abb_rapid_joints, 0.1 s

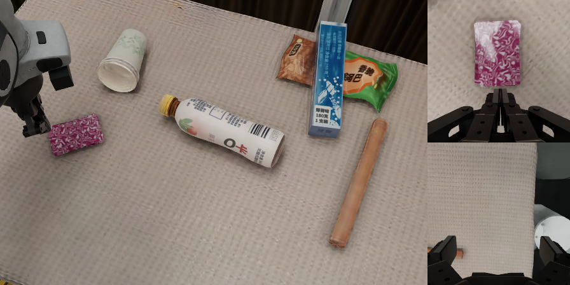R joints 1 -40 1 -155 0 113 45, 325 -245 290, -2 -1 -100, -100 -2 2, 85. L joints 13 6 8 -149 -2 156 26, 408 416 71, 1 0 -100, -74 -67 -1, 2. Camera 151 7 751, 43 18 -88, 40 -92 0
T_ROB_R: MoveAbsJ [1.0,-40.4,0.7,-154.5,-0.2,113.3,45.1], vmax, fine, tool0;
T_ROB_R: g_MoveTo 84.9;
T_ROB_L: MoveAbsJ [13.4,6.1,8.5,-149.3,-2.3,155.6,26.4], vmax, fine, tool0;
T_ROB_L: g_MoveTo 1.5;

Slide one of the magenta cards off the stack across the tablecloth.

T_ROB_L: MoveAbsJ [13.5,6.8,8.5,-149.0,-2.5,155.8,26.7], vmax, fine, tool0;
T_ROB_L: g_MoveTo 0.3;
